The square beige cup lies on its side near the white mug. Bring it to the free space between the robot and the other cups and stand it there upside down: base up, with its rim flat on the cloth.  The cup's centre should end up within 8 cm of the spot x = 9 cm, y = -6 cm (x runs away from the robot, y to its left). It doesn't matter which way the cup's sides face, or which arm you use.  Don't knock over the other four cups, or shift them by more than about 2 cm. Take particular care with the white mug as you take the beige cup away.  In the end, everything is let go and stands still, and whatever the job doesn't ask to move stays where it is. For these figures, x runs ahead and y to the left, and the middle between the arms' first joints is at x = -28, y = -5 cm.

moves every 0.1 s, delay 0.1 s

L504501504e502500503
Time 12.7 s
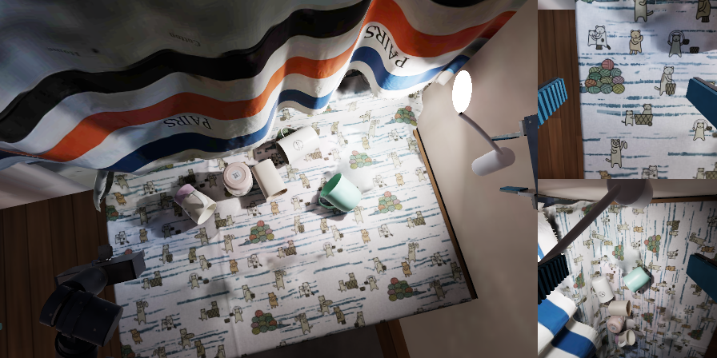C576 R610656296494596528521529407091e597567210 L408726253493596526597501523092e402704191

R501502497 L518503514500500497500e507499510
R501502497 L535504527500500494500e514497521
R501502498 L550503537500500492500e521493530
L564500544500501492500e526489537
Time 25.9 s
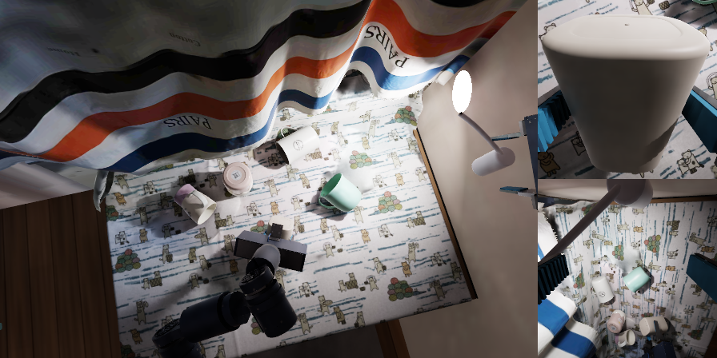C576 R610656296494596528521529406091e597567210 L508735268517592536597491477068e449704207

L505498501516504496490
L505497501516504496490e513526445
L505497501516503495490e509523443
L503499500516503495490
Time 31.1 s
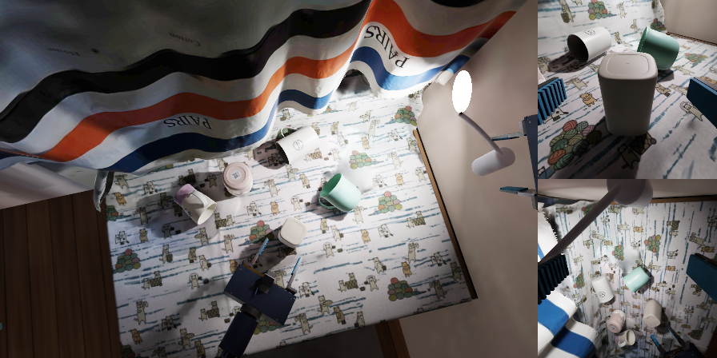C576 R610656296494596528521529406091e597567210 L510729259546530584588501452093e442717133

hold
hold
hold
hold
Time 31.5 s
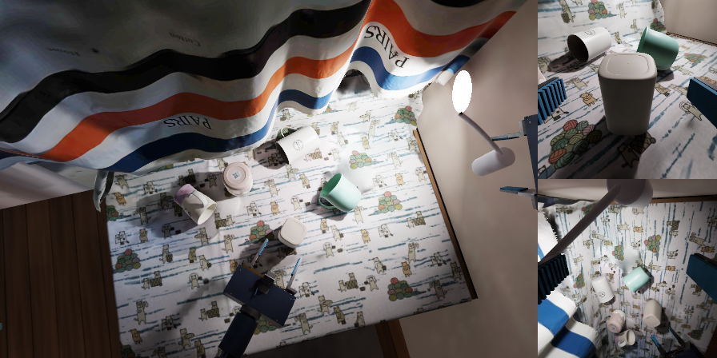C576 R610656296494596528521529406091e597567210 L510728259546530584588501452093e442717133

hold
hold
hold
hold
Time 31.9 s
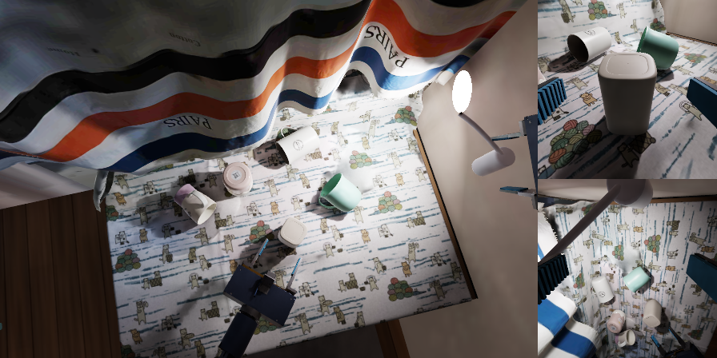C576 R610656296494596528521529406091e597567210 L510728259546530584588501452093e442717133

hold
hold
hold
hold
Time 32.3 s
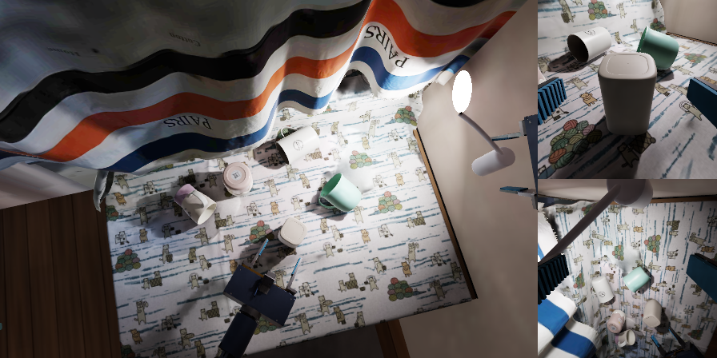C576 R610656296494596528521529406091e597567210 L510728259546530584588501452093e442717133

done
